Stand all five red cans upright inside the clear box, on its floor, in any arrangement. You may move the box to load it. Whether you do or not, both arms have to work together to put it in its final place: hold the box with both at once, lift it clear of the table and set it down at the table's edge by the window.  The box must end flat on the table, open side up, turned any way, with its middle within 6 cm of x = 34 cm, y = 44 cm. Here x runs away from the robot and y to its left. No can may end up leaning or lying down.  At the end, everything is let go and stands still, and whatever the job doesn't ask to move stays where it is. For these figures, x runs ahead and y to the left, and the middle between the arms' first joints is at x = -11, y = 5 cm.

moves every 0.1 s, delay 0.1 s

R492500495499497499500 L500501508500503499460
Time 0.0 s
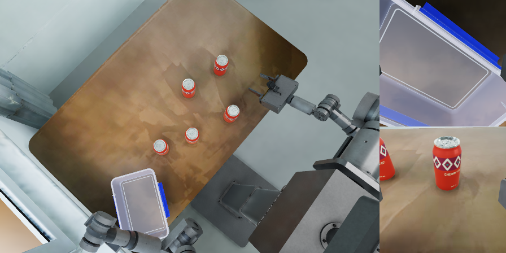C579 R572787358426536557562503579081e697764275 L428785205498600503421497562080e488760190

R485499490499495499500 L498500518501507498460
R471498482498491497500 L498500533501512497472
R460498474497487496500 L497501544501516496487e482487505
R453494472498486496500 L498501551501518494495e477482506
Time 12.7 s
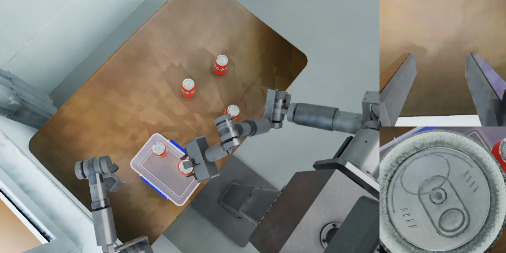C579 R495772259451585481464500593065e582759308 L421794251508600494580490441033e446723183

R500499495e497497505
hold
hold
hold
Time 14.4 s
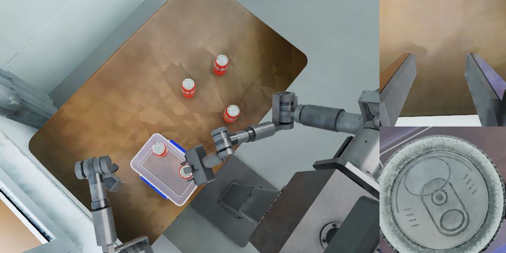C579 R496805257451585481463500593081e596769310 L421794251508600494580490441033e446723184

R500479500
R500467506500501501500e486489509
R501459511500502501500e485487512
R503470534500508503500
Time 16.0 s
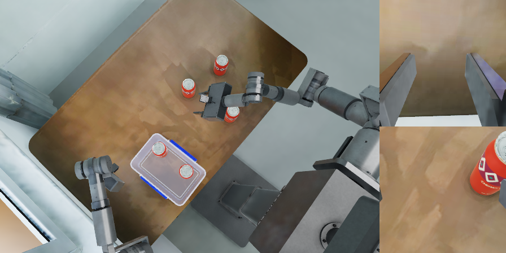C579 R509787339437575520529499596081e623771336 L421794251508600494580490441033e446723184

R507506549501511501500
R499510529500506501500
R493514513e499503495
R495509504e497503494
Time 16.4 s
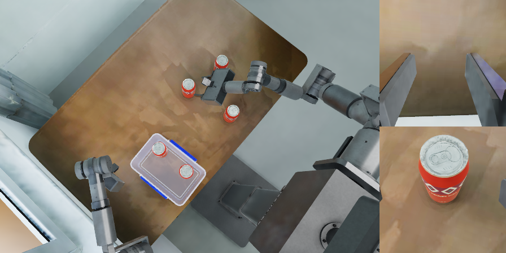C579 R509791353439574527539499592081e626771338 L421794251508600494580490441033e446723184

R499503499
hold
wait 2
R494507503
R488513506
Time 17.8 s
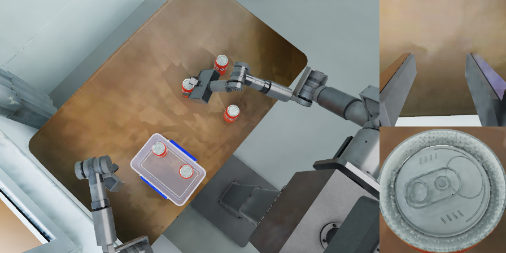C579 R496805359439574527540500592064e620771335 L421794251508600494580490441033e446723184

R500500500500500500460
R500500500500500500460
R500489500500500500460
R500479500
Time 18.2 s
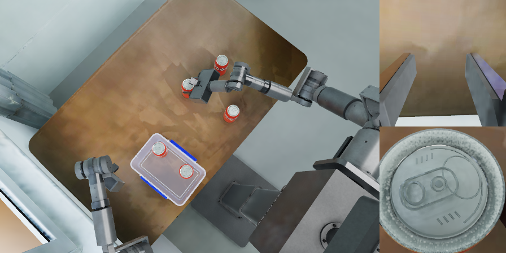C579 R497805358440575526539499592065e619770336 L421794251508600494580490441033e446723184

R497459495
R496444489500498500490
R490443474501496501490
R487448462501495501490e469491491
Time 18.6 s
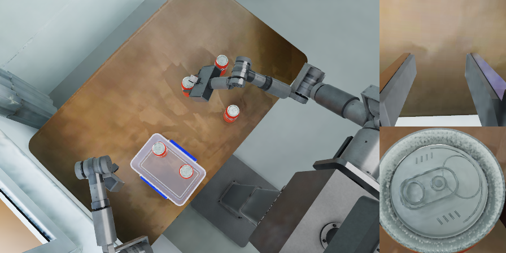C579 R496786353440576526538499593065e612767336 L421794251508600494580490441033e446723184

R484460448500493502490e468494483
R482470440500492502490
R483481437500492501490
R482486436500492501490
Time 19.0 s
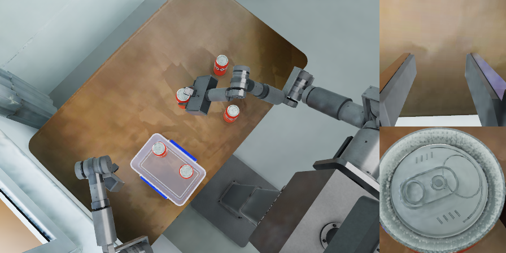C579 R490773330436575519528499596065e600764330 L422794251508600494580490441033e446723184

R484492434500491500490
R484495434500491500490
R483497434499491500490
R483498433499491500490e482498466
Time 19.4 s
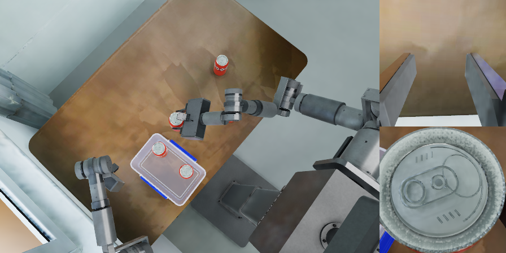C579 R484771302435575511515499599065e591763319 L422794251508600494580490441033e446723184

R484498433500492501490e482497466
R485499432500491501490
R486499435500491500490
R486498439500492500490
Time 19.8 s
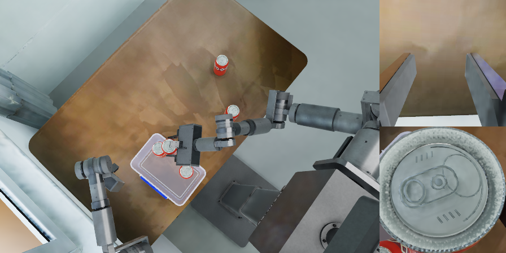C579 R478772275434575503503499600065e584761307 L422794251508600494580490441033e446723184

R489498453499494500490
R493498469499496500490e488490497
R497498485e492492505
R499499498
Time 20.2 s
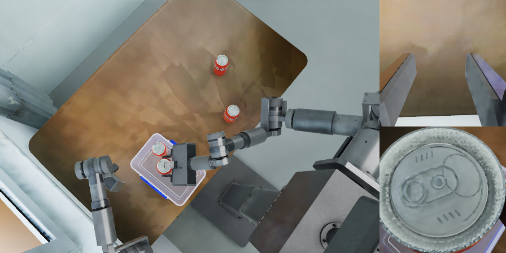C579 R475771261434575498497500600065e580758301 L422794251508600494580490441033e446723184

hold
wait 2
R500509500
R500519500
R502539500
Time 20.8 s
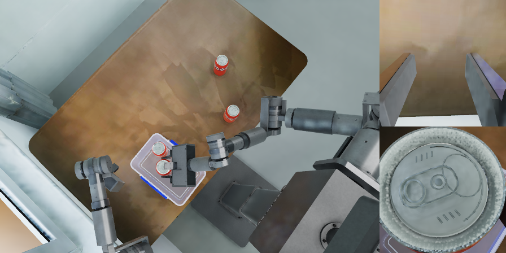C579 R474774261433575498496500600065e582759302 L422794251508600494580490441033e446723184

R502554500e520517508
R504559501e520516508
R504555503
R503539502
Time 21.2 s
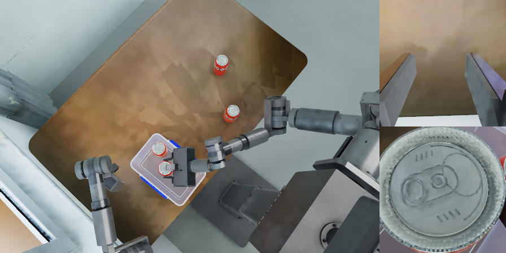C579 R474796261433574498496500600065e588765304 L422794251508600494580490441033e446723184

R503526501
R501514500
R502509500
R501504500500500500516
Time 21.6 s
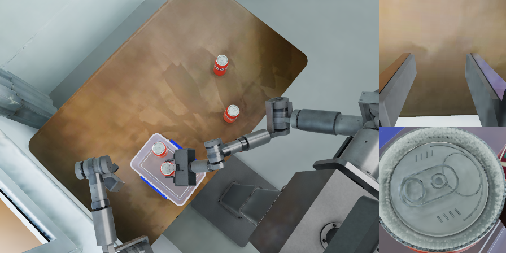C579 R475804261434575498496500600065e591767303 L422794251508600494580490441033e446723184

R500501500500500500516
R500490500500500500510
R500480500
R508470508500499500500
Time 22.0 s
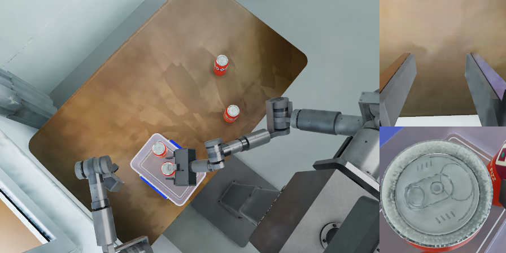C579 R475801261434575498497499600081e592767306 L422794251508600494580490441033e446723184

R518463515500497501500e500496526
R533472530500495501500e518503541
R544483543501493501500
R550494548501493500500
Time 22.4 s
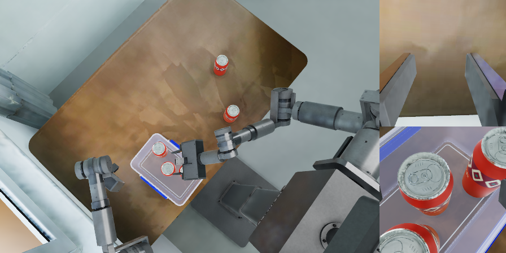C579 R488788271433574492488500599081e598767318 L422794251508600494580490441033e446723184

R551500550501493500500
R552502551501493500500
R552503550501493499500e560503538
R552503550500493499500e563499534
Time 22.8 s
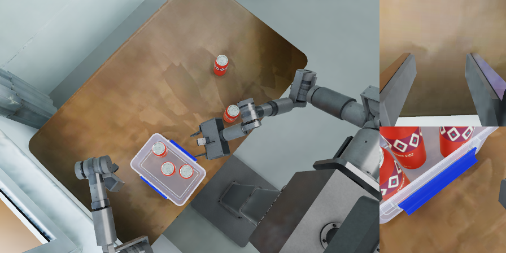C579 R510787289435574483474499597081e619768338 L422794251508600494580490441033e446724184

R553503549500493499500
R554504550501494499500
R554503550501494499500
R555504551501493499500
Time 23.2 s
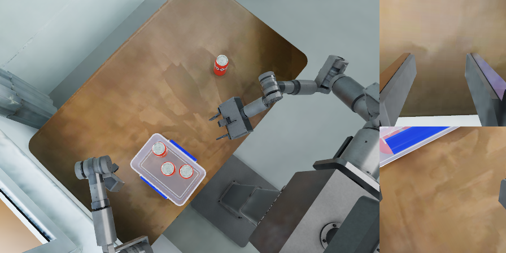C579 R532787307438574474461500592081e646764351 L422794251508600494580490441033e446724184

R554504551501493499500e570476515
R554504550501494498500e566475508
R553504547500495498500
R542507537500495499500
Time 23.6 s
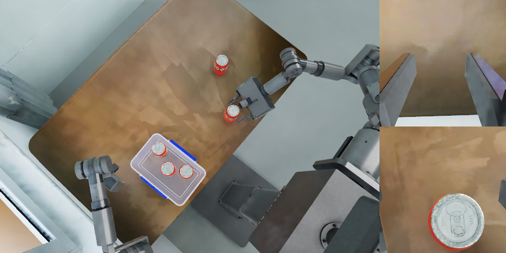C579 R553786326442574467450499586081e671755357 L422794251508600494580490441033e446724184

R532510528500497499500
R512512512
R498514501
R495507496
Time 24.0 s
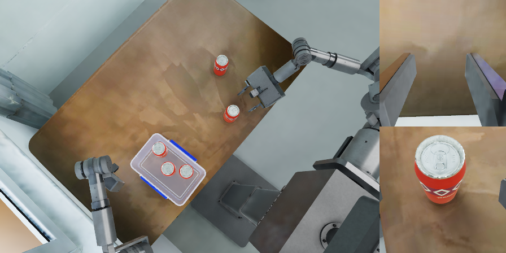C579 R559791333443575466448499585081e681749358 L422794251508600494580490441033e446724184

R498502498
hold
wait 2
R495507497
R490514494
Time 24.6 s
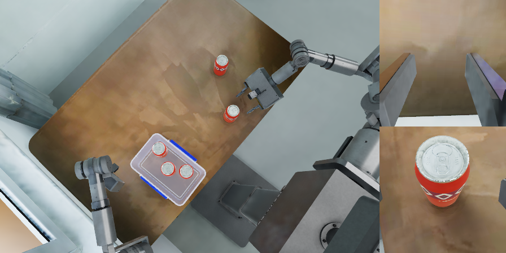C579 R558793333443575466448500585081e679752357 L422794251508600494580490441033e446724184

R482523488
R476530485
R481524486
R487515489
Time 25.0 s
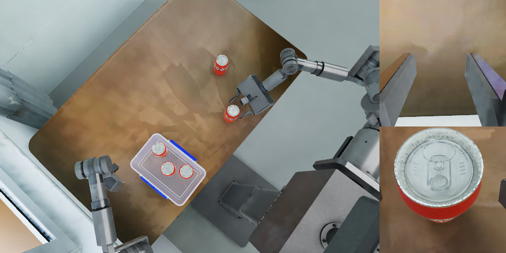C579 R550803328443575465448500585081e673757354 L422794251508600494580490441033e446724184

R492509493
R495505496
R498502498500499500460
R499501499500499500460
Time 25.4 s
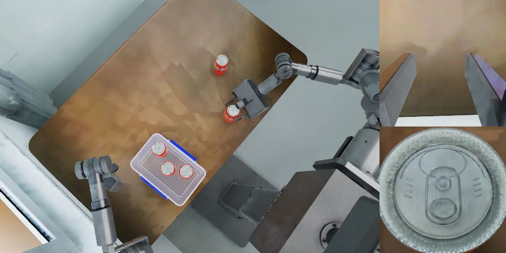C579 R548806326443575465447500585065e671759353 L422794251508600494580490441033e446724184

R499500500500500500460
R500500500500500500460
R500490500500500500460
R500481500
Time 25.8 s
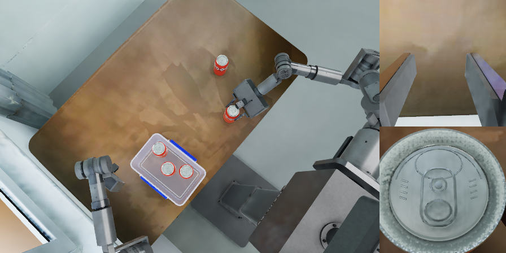C579 R548805325444575464447501585065e669759354 L422794251508600494580490441033e446724184

R497463497
R494448494
R484446484501497501490
R476449474501496501490
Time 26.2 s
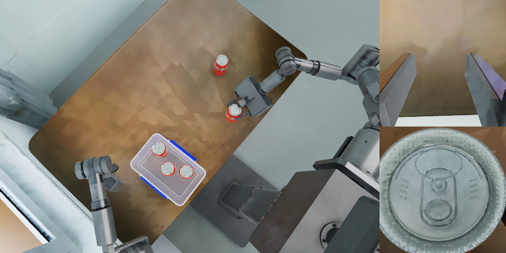C579 R546788322446576464446502584065e660758357 L422794251508600494580490441033e446724184

R467458462501495502490e437508500
R462466455501494503490e431510493
R461475449499493502490
R461483447499493501490
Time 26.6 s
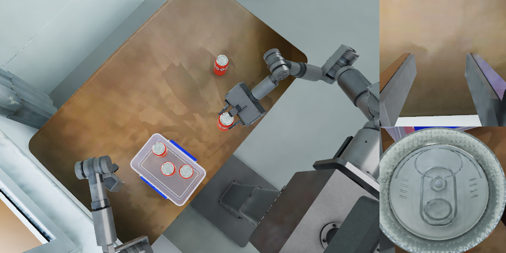C579 R533774305447575461440500580065e636760356 L422794251508600494580490441033e446724184

R462489447500493501490
R461492445500493501490
R461495445499493501490
R462496444499493501490e448501465
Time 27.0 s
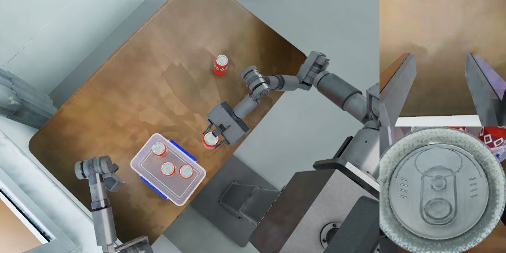C579 R517772283451575456434500575065e612760347 L422794251508600494580490441033e446724184

R463498445500494500490e451499462
R463496443499493500490
R463497445500493501490
R463497446500493501490
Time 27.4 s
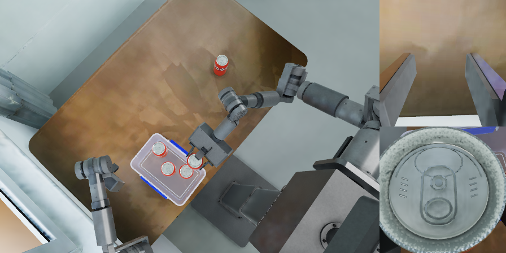C579 R501772261455575453428500569065e593758332 L422794251508600494580490441033e446724184

R466497447499494500490e463490457
R467498450500495500490e467489456
R476497461499495500490
R485497474499496500490
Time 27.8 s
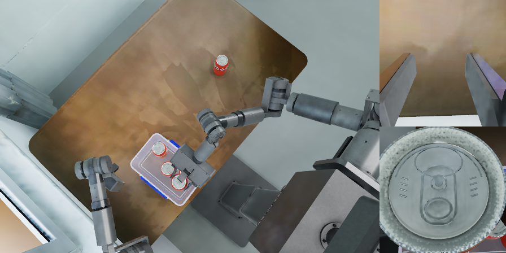C579 R488771242458575448422500563065e580754318 L422794251508600494580490441033e446724184

R493498488
R498499496
hold
hold
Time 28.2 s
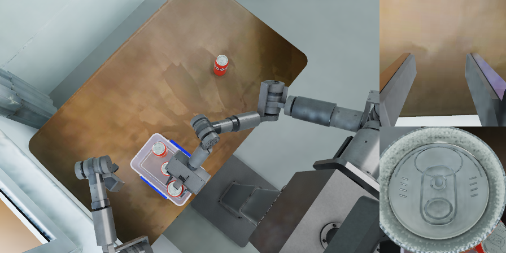C579 R486772239459575448421500562065e577753315 L422794251508600494580490441033e446724184

hold
R500509500
R500519500
R502538500
R502554501
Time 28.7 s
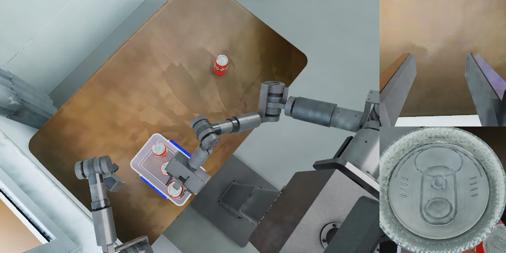C579 R485779239458574447421499561065e580756314 L422794251508600494580490441033e446724184

R504558502
R504556501
R503540500
R503525500
